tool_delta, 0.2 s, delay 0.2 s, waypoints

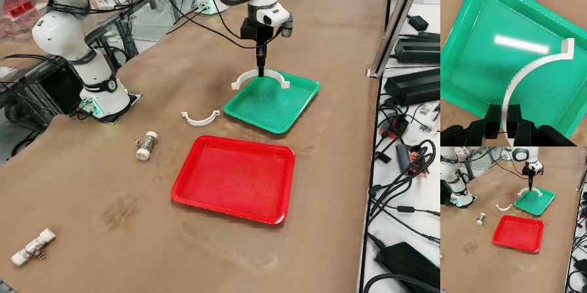R 92 513 809, 0 100 0, -16 0 -99, 7. Camera 642, -9 75 66, 99 12 0

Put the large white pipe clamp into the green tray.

R512516521500500505493
